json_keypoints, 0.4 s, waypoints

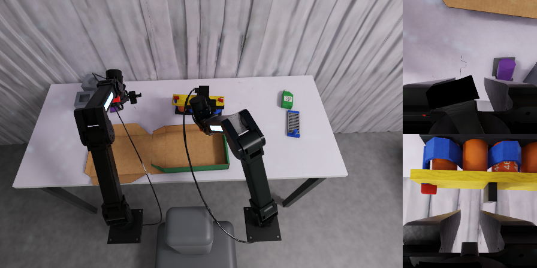R 522 -55 142, 90 -6 -44, 6 100 -2, 27. L 552 327 97, 41 8 -91, -17 99 1, 46. Camera -159 -43 1004, 50 1 -87, -1 -100 -2
{"right": {"points": [414.4, -47.5, 194.9, 520.5, -78.1, 142.5, 523.2, -31.4, 141.5]}, "left": {"points": [502.1, 317.3, 205.8, 546.1, 359.5, 97.4, 557.3, 295.0, 96.6]}}

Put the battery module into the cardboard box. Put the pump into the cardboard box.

{"right": {"points": [390.6, -15.4, 165.8, 507.0, -51.2, 147.4, 510.9, 4.2, 147.9]}, "left": {"points": [506.5, 401.5, 183.7, 547.8, 454.2, 76.1, 566.8, 374.9, 75.5]}}
